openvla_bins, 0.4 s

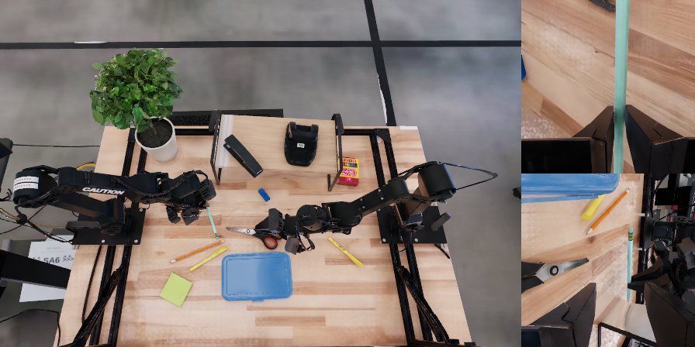R 6 167 959, -89 18 41, -45 -38 -81, 32. L -182 105 1041, 50 27 82, -79 53 30, 6. Camera 1051, 1 -42 -91

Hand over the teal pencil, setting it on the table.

128 128 128 128 128 128 102 146 132 122 134 146 130 0
